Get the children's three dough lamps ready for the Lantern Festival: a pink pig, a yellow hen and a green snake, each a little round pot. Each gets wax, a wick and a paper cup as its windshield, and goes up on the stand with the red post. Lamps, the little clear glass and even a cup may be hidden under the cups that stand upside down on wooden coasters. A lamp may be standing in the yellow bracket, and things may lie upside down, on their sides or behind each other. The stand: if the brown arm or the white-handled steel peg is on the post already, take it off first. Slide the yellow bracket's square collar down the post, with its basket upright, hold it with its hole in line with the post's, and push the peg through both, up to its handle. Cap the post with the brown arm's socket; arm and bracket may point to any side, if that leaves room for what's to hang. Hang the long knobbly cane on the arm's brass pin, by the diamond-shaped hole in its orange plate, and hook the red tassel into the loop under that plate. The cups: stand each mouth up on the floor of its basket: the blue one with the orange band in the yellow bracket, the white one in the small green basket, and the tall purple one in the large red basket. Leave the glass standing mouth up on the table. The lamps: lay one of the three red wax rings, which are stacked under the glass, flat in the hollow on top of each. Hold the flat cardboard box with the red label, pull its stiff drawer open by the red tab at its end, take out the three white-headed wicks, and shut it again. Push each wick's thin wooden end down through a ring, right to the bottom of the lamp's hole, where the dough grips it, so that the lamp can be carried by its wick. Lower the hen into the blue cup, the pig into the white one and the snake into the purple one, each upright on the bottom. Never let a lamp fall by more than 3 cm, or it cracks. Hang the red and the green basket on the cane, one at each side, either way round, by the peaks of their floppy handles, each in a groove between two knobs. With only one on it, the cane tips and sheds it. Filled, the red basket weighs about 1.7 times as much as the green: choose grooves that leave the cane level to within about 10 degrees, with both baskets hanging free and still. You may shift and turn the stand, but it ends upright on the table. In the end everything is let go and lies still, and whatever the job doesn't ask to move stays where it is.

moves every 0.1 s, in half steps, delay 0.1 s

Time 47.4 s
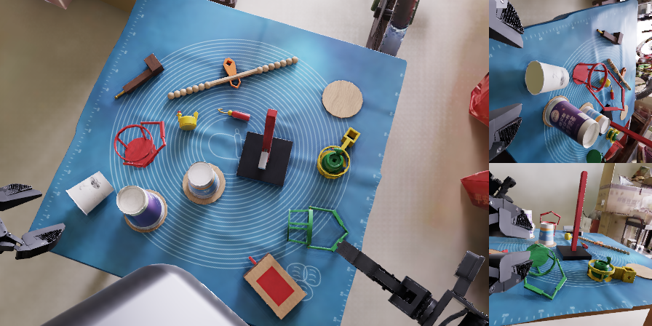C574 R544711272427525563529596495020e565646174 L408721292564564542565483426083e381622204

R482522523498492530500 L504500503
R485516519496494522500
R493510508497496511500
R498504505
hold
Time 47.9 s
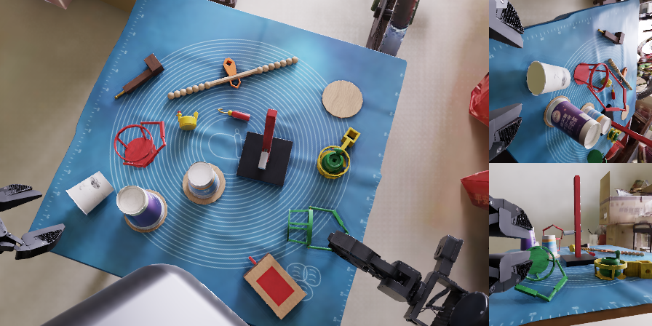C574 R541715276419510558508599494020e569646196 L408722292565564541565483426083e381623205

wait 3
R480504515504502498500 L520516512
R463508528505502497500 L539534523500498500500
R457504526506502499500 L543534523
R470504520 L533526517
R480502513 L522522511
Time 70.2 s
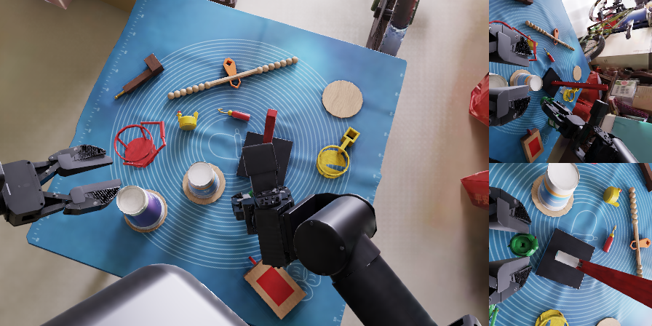C574 R507722298492590542598500518037e564643215 L447677299579550535541500409031e369571276

R502526499
R499520498
R499510498
R499504498
R497502499499500503514
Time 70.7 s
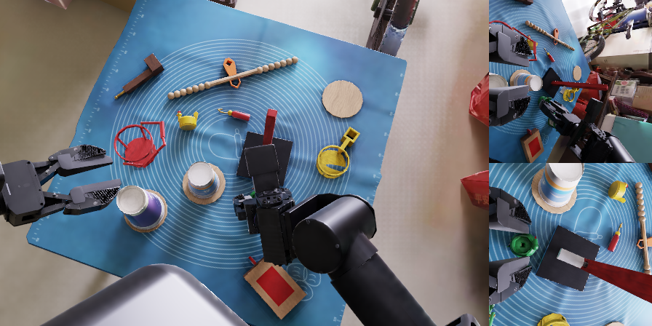C574 R508727299492591541598500518037e563643215 L447677299579550535541500409031e369571276

R497502499499500503514
R502500499500500500512
R502500499500500500506
hold
hold
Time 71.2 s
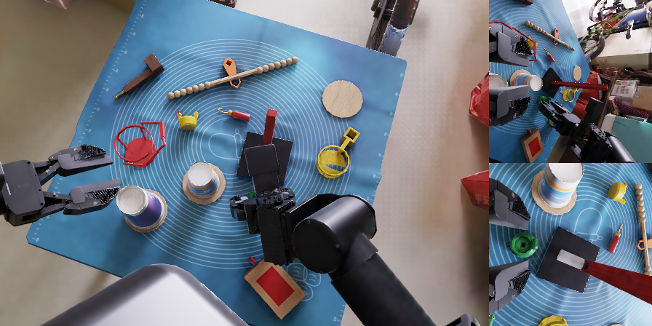C574 R507727298491591541598501518049e563643215 L447677299579550535541500409031e368572276

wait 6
R503476489 L521510502495492494500
R505450479 L543520505486484487500
R513444482502504499500 L577532506479472477500
R519448484500506500500 L597542509475464473500
R542466499501514502500 L609544507471462470500
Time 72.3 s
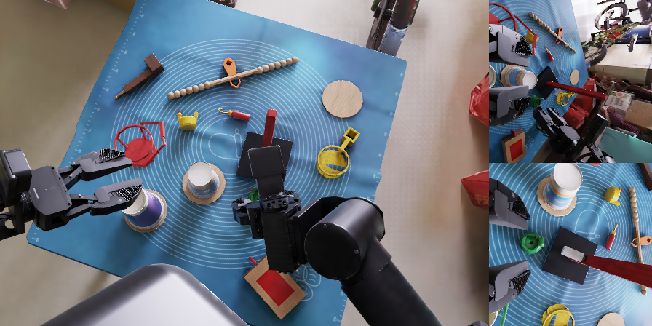C574 R509718295492591541599501517049e566643212 L457684300578546542554485417031e368585273

R565480516503524501500 L609542511473462469500
R592490530502536499500 L608542514472460467500
R601492540504542498500 L607546515470460468500
R603504555503548496478 L603546512474462471500
R594514564502552499478 L599544512475464473500e574622429
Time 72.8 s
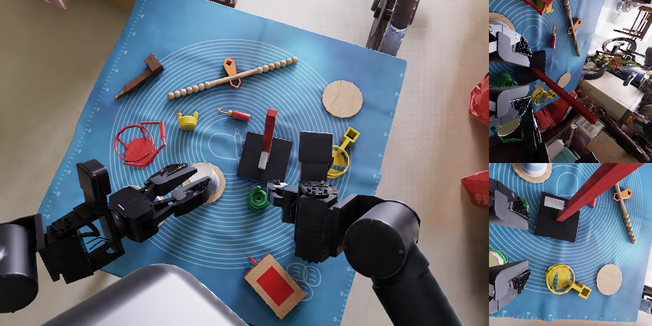C574 R532713303508590544599499484046e569643210 L487698303571539559570447452031e376621259

R575516567503552501483 L584536511477470476500e571596432
R572518566502548499493 L565530509481474481500
R556516557502540499500 L546524506486480487500
R551512548501534497500 L534516505490486489500
R535510534500524500500 L515506508497492495500
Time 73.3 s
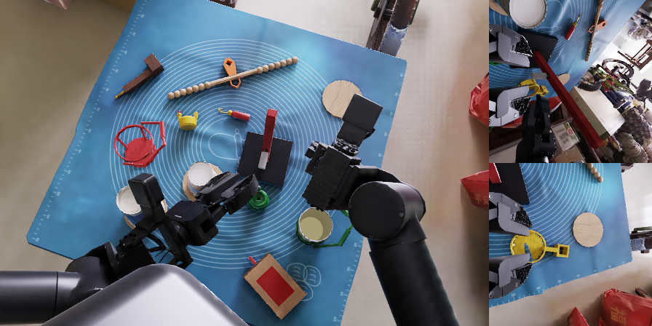C574 R547717318523589540587500450029e562643216 L502705304564538567568431475031e390640248

R526506525500518500500 L505500506
R514504511500510500500 L502498504
R502500504 L502498504
L502498504
L502498504
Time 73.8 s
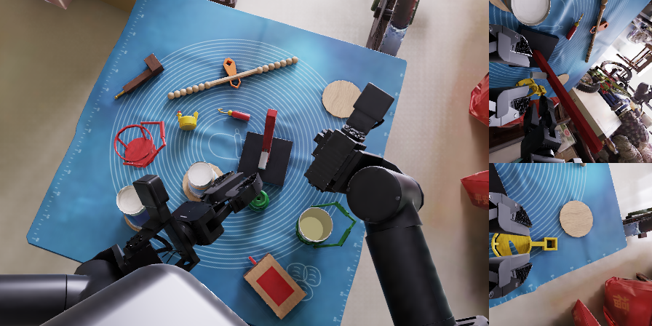C574 R552718322528588538581500441029e559642221 L503705304563538568567430477031e393642247

hold
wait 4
R507524510 L511514512
R514548522 L523526524499502498500
R515550517499502498500 L528522528
R511540512 L525514527
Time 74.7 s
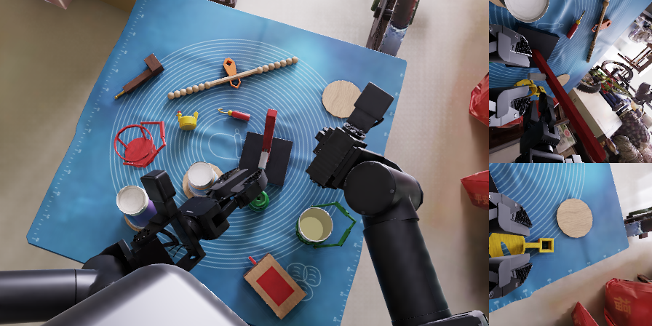C574 R553723325527588538580501441029e558641224 L506709307564538568567429477031e396643247

R507528510 L522510520
R506520508e506486520 L517508516
R505510504e511488512 L508504507
R509504500
R508502498501500497471 L500500500500500500469
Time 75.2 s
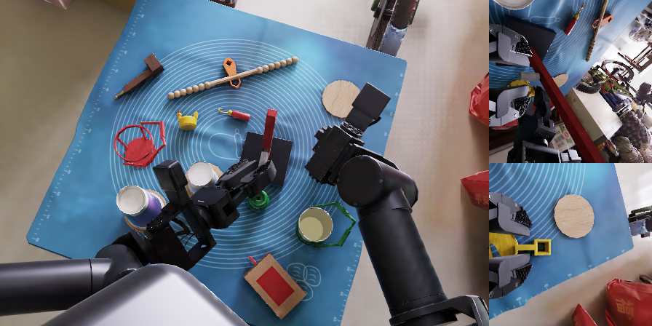C574 R554729328528588538580500440029e556639228 L510711312564537568567429476031e400646249

R504502498500500500471 L500500500500500500469
R504502498500500500480 L501500497500500500480
R503504496500500500492 L499502498500500500488
R503502496499500498492 L499502498500500500488
R503502496499500498492 L499502498500500500488
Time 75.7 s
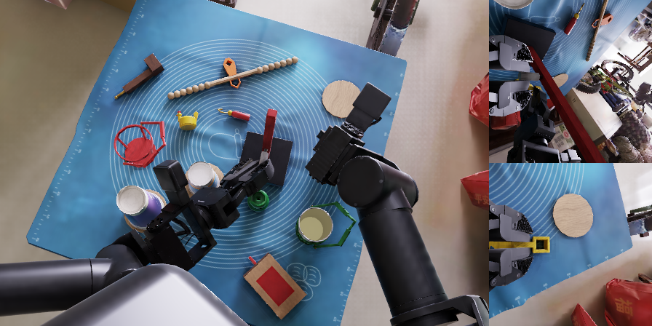C574 R555729328528588538580500440009e557639228 L510711312563537568567429476013e400646249

R501502497
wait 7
R502498499 L500500496
R502494499 L498502492
R502490499 L498502487
R498490501 L498502487
R499490503 L498502487
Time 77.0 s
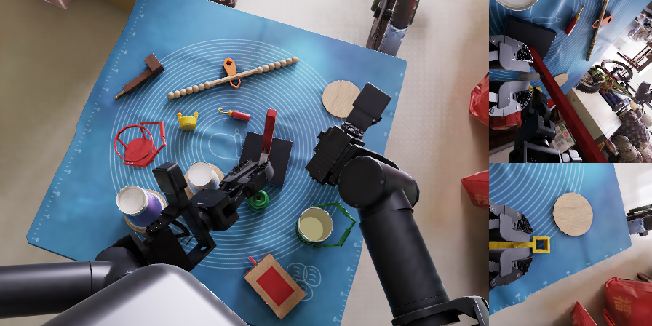C574 R555728327529588538580499440009e557639228 L510711311563537568567429476013e400646248

R501488502e519490502 L498502487
R503486501e521490502 L497502486
R508484507 L498502487
R499486507 L498502487
R501486506 L500502487
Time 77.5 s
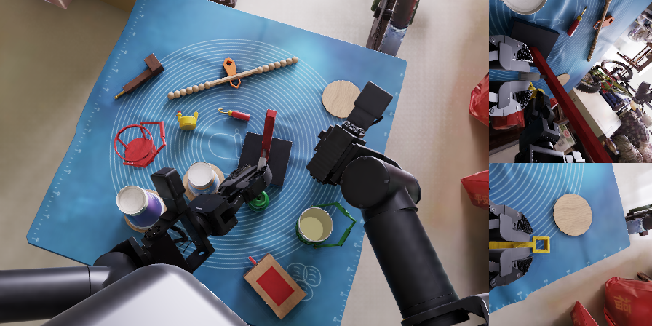C574 R555726327529588537580499440009e560638228 L509711309563537568567429476014e400646247

R503484505 L499502485
R503486505 L498502487
R503486505e517490503 L498502487
R503484505e520488503 L500502487
R508482507 L499502485
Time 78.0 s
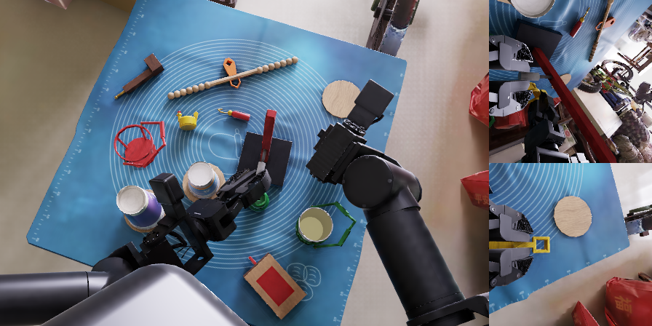C574 R554724326528588537580500440009e562637228 L508711306563537568567429476014e399646246

R501484506 L499502489
R500490504 L499500494
R501494506 L501498497
R503496505 L504498498
R502496504
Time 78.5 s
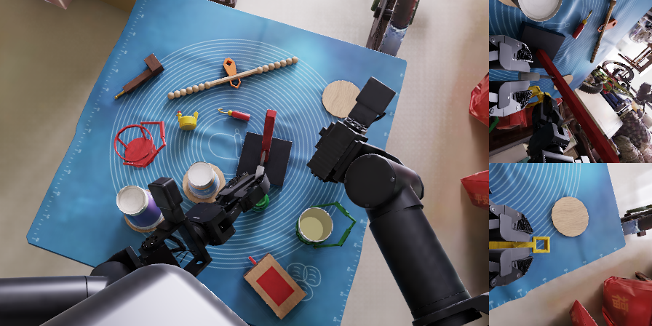C574 R555722327529588537580499440009e563636228 L508712305563537568567429476014e399645245

R502496504 L504498498
R502496504
R502496504
R502496504
R502496504
R500496504
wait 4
R498472501500496500492 L497494486494500501490
R496446500 L493490474486500503490
R485422506502476499492 L493492472486502503490
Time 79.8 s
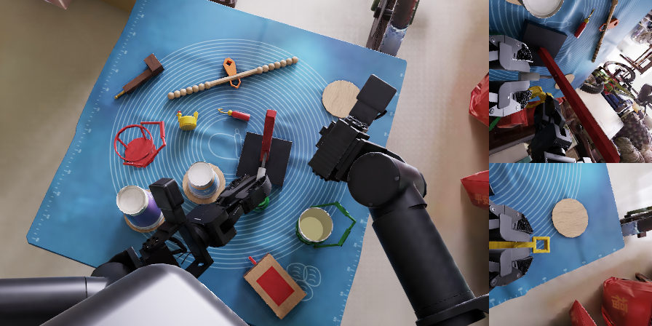C574 R555718327528588537581499441009e565635228 L508711303563540567567429479014e398645245

R467416506503458501492 L493492477488502504490
R463406508502448499492 L494496488493500504490
R455402505502442499492 L495498496
R458398506502442499492 L496502497
R462402504502444499492 L497504499
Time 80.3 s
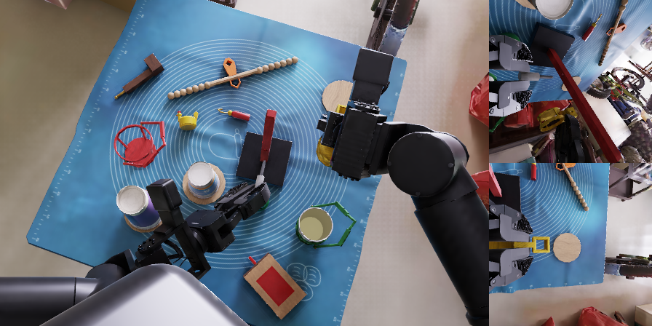C574 R545696327509589545598500479009e577626229 L508709299563545564568429483014e395643246

R461402507504442498492 L497502499
R462402504501442497492 L497502499
R463400503501444497492 L497502499
R464400505503444496492e511422539 L497502499
R461408502503444496492 L497502499
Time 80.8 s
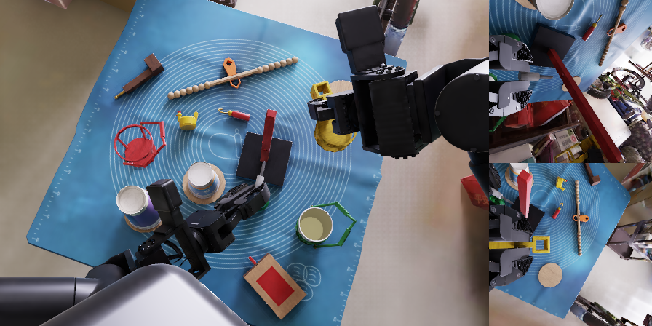C574 R534671327484588544595501532009e584609237 L508709299563545563568429483014e394643246

R458414501502444499492 L497502499
R465436498501444497492
R470456493501444497492e513408512
R477486485501442497492e513426503
R488506486502442495492
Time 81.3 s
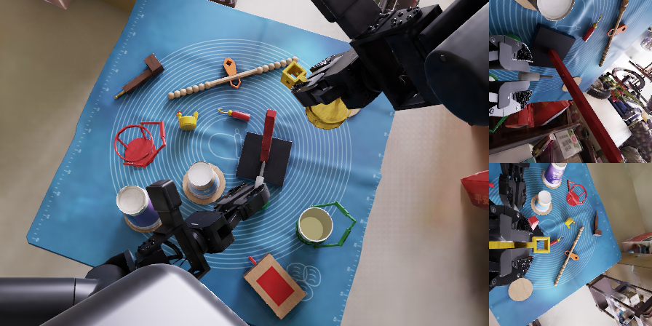C574 R523654327463587531565501576009e586589243 L507709299562546563568429483014e394643246

R487522480498448496492
R488524481498452496492
R494520488499462498492
R494514492499472498492
R498510496499488498492
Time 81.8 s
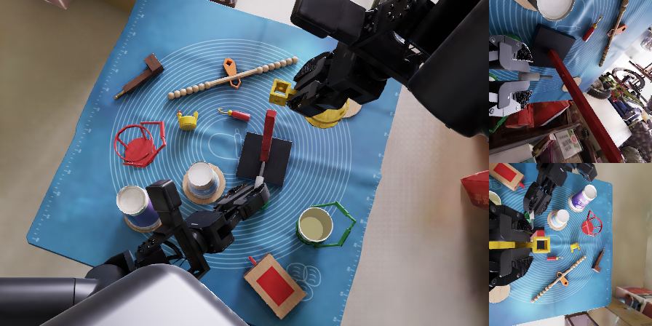C574 R520657323454588513528501596009e586581244 L507709299562546563569429483014e394643246

R499506498
hold
hold
R493504486501500502492
R484506472501502502492
R486512473
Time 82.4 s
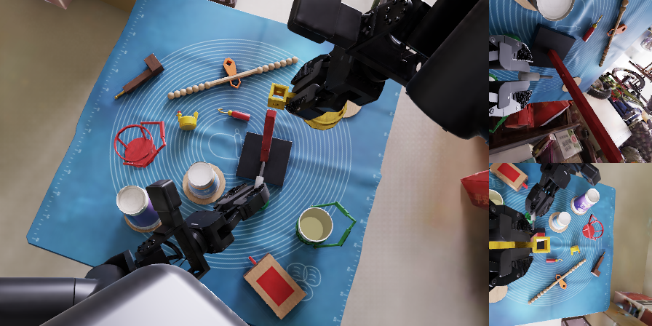C574 R518658321454588512526500597009e586582244 L507709299562546563569429483014e394643246

R489514483
R496512493
R501506497
hold
hold
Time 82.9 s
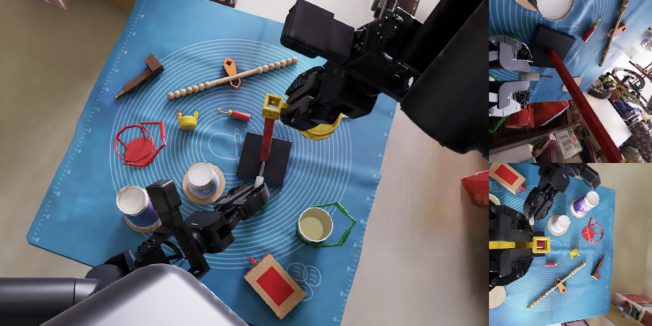C574 R517659319454588512525500597009e587583243 L507709299562546563569429483014e394643246

R501508497
R501514497
R500518500
R502518499
R500518500
R499518498
R500514500
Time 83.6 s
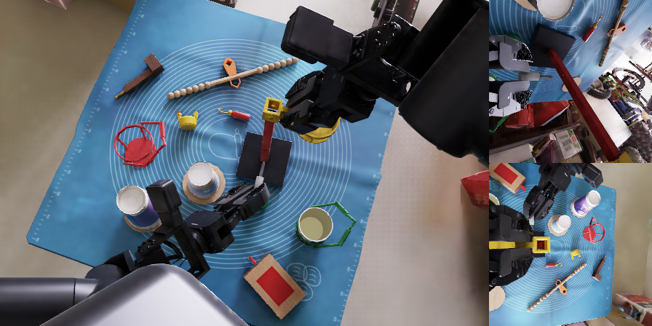C574 R517663319453588512525500597009e587584242 L507709299562546563569429483014e394643246

R502508499
R502504499
R500504500
R500504500
R502504499
R502504499
R500504500
R500504500
R502504499
R502504499
R500504500
R500504500
R502504499
R502504499
R500504500
R500504500
R502504499
R502504499
R500504500
R500504500
R502504499
R502504499
R500504500
R500504500
R502528499 L499500512
R502552499 L500500522502500499490
R502568499 L501498520
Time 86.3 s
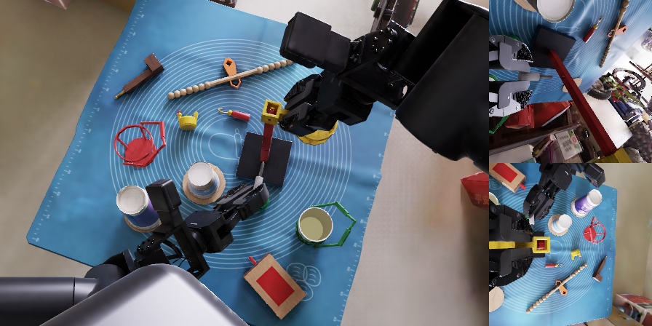C574 R517668318453588512525500597009e587587243 L507710300563545563568429483014e394643246

R502570499 L501498511
R502572499
R502572499
R502572499e488548495
R502570499e487550493
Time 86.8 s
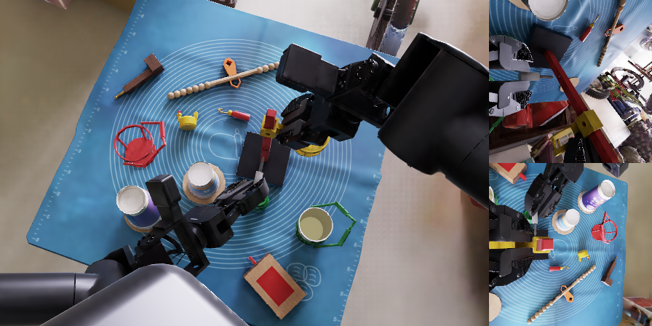C574 R517683319454588512525500597009e584595243 L507709301563545564568429483014e394643247

R501570497
R501568497500502500492
R501570497
R501570497
R501560497
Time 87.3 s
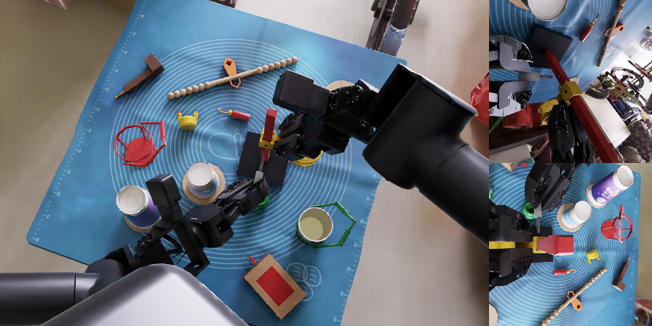C574 R517700319454588513526500597009e580605242 L507709301563545564568429483014e395643247

R501550497
R501528497
R501512497
hold
hold
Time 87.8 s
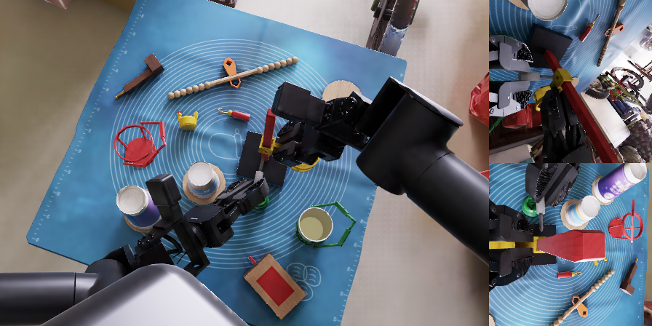C574 R517707319454588513526500597009e577609243 L507709301563545564568429483014e394643247

R499504498
R499504498
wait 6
R500500500 L501498506497504499490
R500498500 L503496514494506501490
L501494515
L501494506
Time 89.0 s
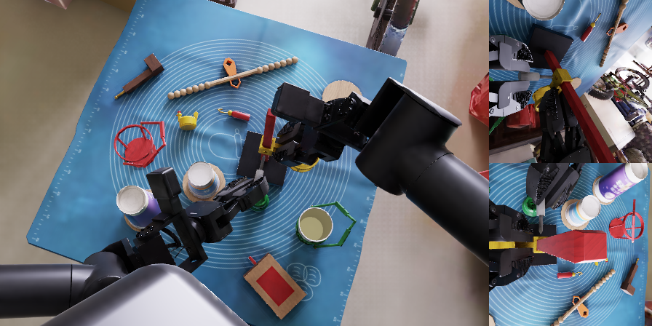C574 R517708319454588513526500597009e577610243 L507709303564547561568429483014e393642249

hold
hold
L501500502
L503500505
L503500510
L502500508
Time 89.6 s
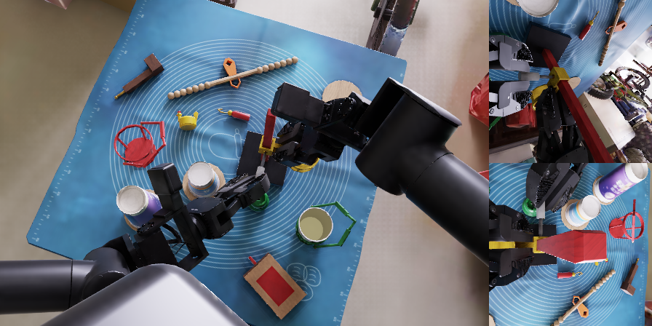C574 R517708319454588512526500597009e577610243 L508709304564547561568429483014e393642250

L502500508
L503500510
L502500513
L503500510
L502500508
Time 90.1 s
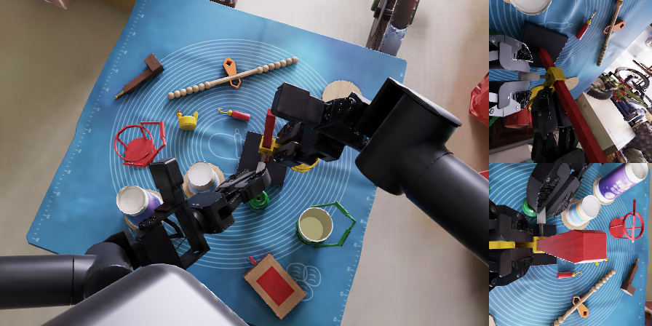C574 R517708319454588512526500597009e577610243 L508709306564547561568429483014e394642251

L503498510
L504498512
L503500510
L502500504
hold
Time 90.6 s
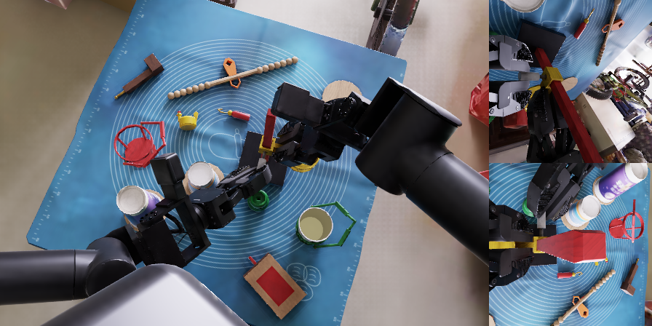C574 R517708319454588512526500597009e577610243 L509709308564547561568429483014e394642252

hold
hold
R500500500500500500514
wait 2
R500500500500502500495
R500500500500502500491 L501500506
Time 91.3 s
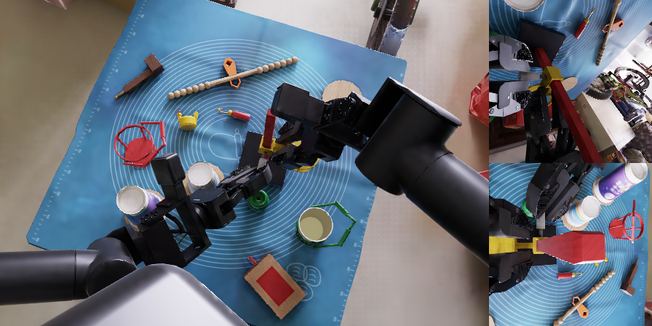C574 R517708318454588512526500597019e577610243 L509709308564547561568429483014e395642252

R501500502501500502493 L503500510
L503500510
L503498510
L504498512
L504498512
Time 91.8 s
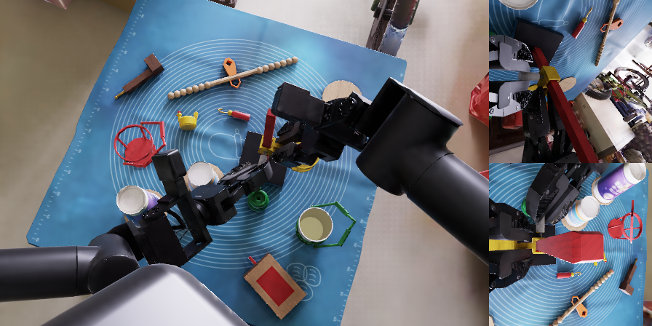C574 R517707319453588513526500597013e578610243 L509709310564547561568429483014e395642253

L504500512
L504500512
L504498512
L503498510
L504498512
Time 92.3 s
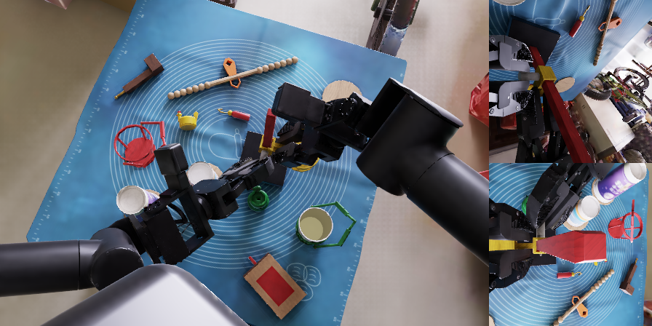C574 R517707319453588513526500597013e578610242 L510710312564547561568429483014e396642254

L503498514
L502498513
R498500496 L500498509
R496500497 L499498507
R496500497 L499498507
R496500497 L499498507
R496500497 L499498507
R496500497 L499498507
R498500496 L499498507
R498500496 L499498507
R496500497 L499498507
R497500499500500500504 L499498507502500499514
R500500500 L498498505502500499509
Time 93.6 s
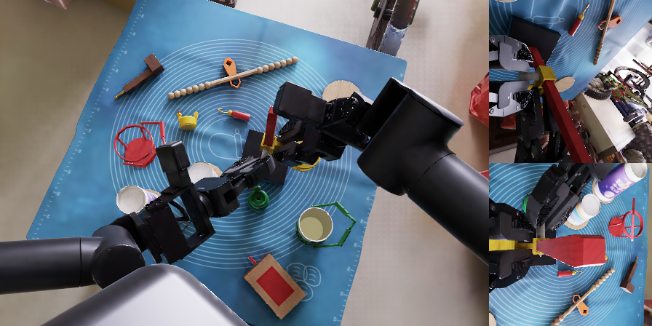C574 R518707319454588513526499596013e578610242 L511710313564547560568429483014e396642255

L498498505500498500507
hold
L503496501
L503496501
L503496501
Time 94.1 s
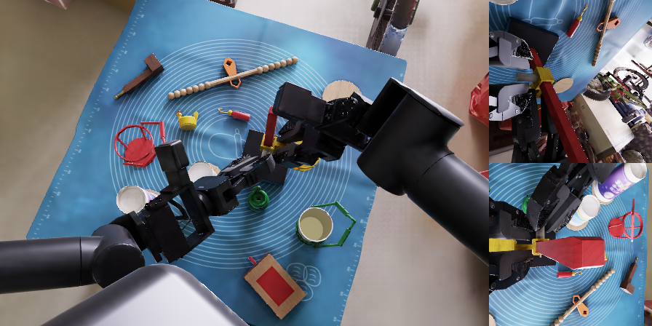C574 R517707319454588513526500596015e578609242 L510710314564547561568429483022e396642254

L503496501
L503496501
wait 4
R513474495 L485490476
R527446491 L471482452
R530440493 L461488437499502507500
R524448499 L460492435498502514500
R512470501 L468488451498504530500
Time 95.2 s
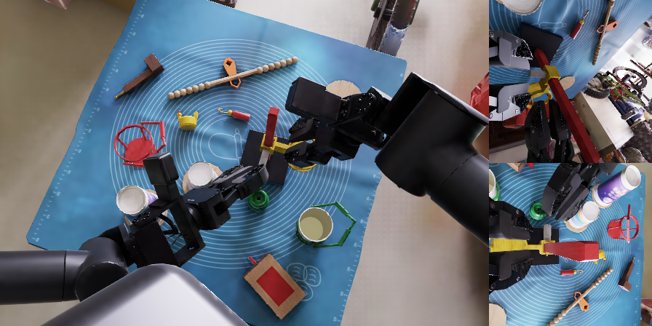C574 R522699317454588513526500597016e583605240 L506705306563548561570431482022e391639253

R505488504 L474490462498508544500
R501496502 L462490483501510546540e482480523
R501496502 L445498497500510549540e481478525
R502496504 L425508507500508552540
R502496504 L421510512501508551525
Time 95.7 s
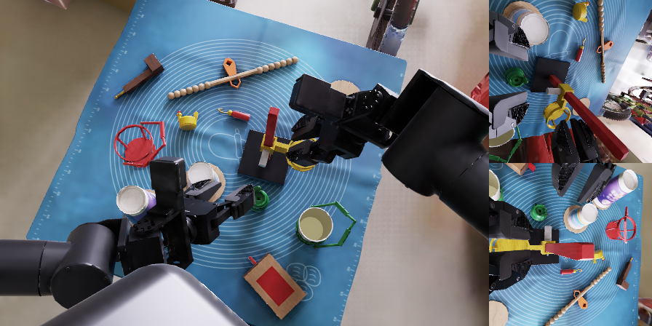C574 R523697317454588513526500597016e585603239 L494705299542571557591464478055e386634258

R502496504 L428510512502508544513
R504496503 L439508509501508538506
R502496504 L452508507501504529500
R502496504 L467506506501502520500
R505496504 L482506500498502510500
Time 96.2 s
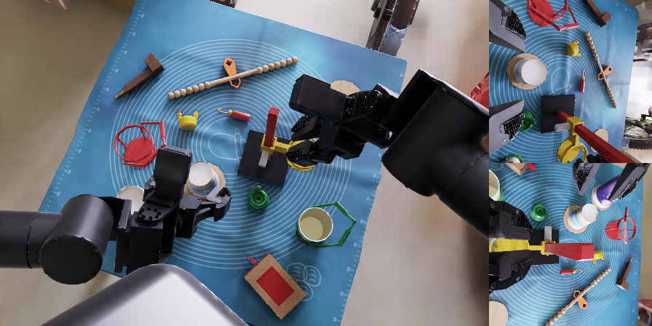C574 R523697316454588513526500597016e585603239 L478706302518581556596497473074e384629265

R505496504 L493502499
R502496504 L495502498
R503496505 L496502500e498504492
R505496504 L496504500e498504492
R505496504 L495504496
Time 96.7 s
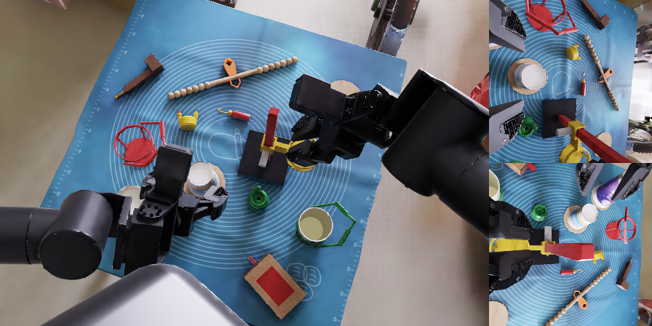C574 R523697316454588513526500597016e585603239 L477706302517581556596499472074e384629265

R502496504 L497504495
R502496504 L497504495
R503496505 L495504496
R503496505 L495504496
R502496504 L495506496
R502496504 L496506497
R502496504 L496506497
R502496504 L495504496
R502496504 L495504496
R502496504 L496506497
R502498504 L496506497
L495504496
L494504496
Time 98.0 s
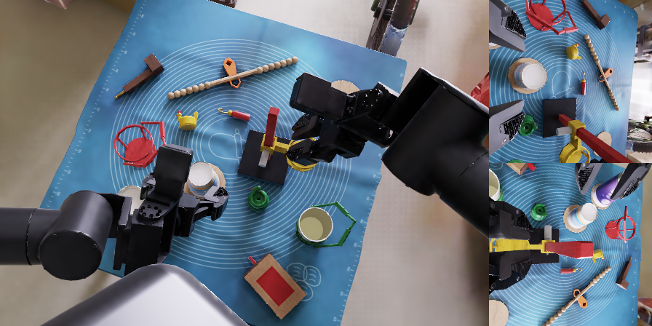C574 R523697317454588513526500596016e585603239 L477706302517581555596499472074e384629265

L495506498
L496506497
L495504496
L494506496
L495506498
L496506497
L498530510
L502556521497500504500
L501554524
L503542523
L500532518
L500524513
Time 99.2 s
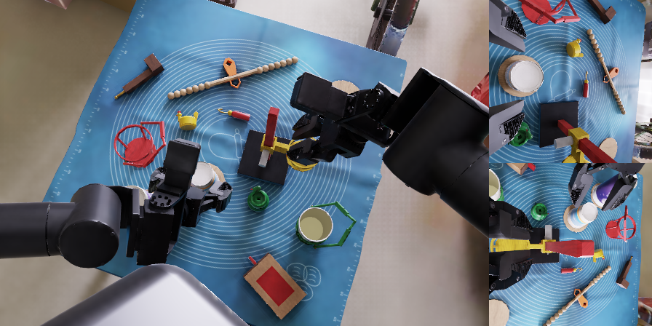C574 R523697317454588513526500596016e585603239 L479717308516582554596500472074e388633265

L498514505
L497508499
L496506497501500502460
L496506497499500503460
L495506498498498501460
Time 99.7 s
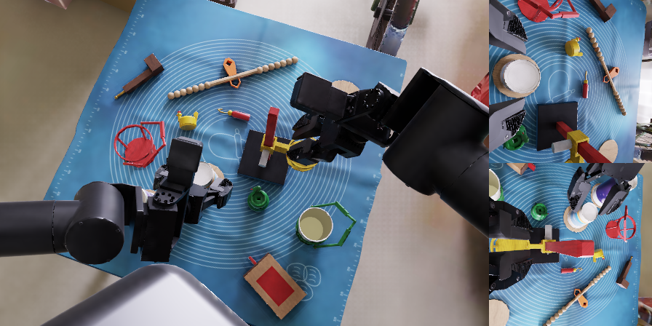C574 R523697317454588513526500596016e585603239 L479718308516582555596500472053e389634265

L495504498500498500460
L495504498501500502460
L494506496499500503460
L495506496
L495506496
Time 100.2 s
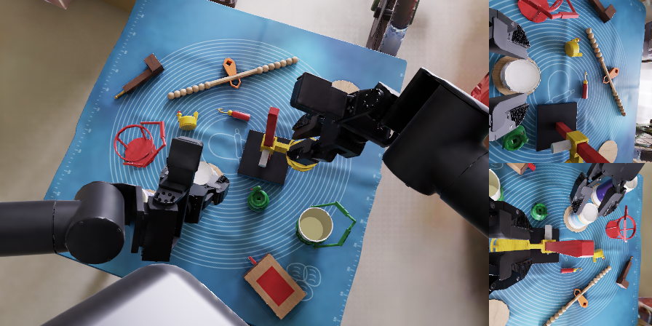C574 R523697317454588513526500596016e585603239 L479718309516582555596500472053e389634265

L495506498
L495506498
L495506498
L495504498
L496504497
L496504497
L496504497
L496504497
L496504497
L496504497
L496504497
L497502499
R497488486493506513540 L497472499
R493478472487512527540 L497442499
R495472460482518539540 L504414503
R491466451478522545540 L505404506
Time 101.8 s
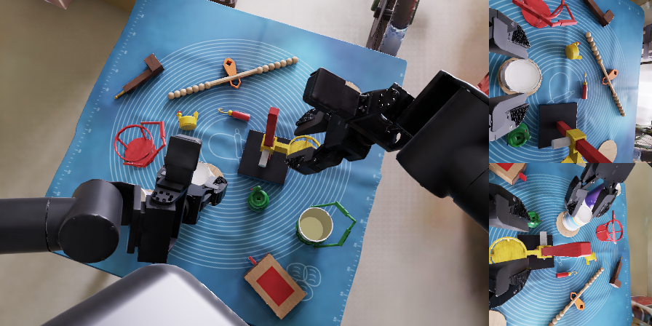C574 R521693314443581510531510594048e588604236 L478711307514583554596501473053e387631266

R492464450478522545528 L508412503504504491490
R491464451478520545518 L512424496505508484490e463466494
R490464449477522548507 L514438479506514468490e443446480
R490464449477522548500 L518442469509518455490
R491466446476522546500 L510448459510520454490
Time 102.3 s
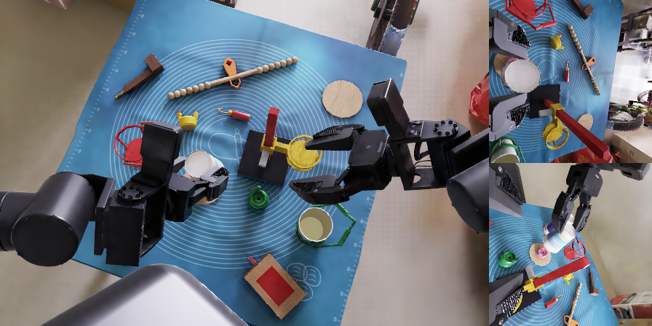C574 R518682301415552511537544582083e595610221 L482691306534576556592485465053e378621266

R489464447476522546500e509536430 L513448455509522453490
R491466446477520548500e506536429 L512452453508522451490
R489464447477522548500 L513452455508522451490
R491466448476522546500 L511456456508522453490
R491466446476520546500 L512452458509522453490
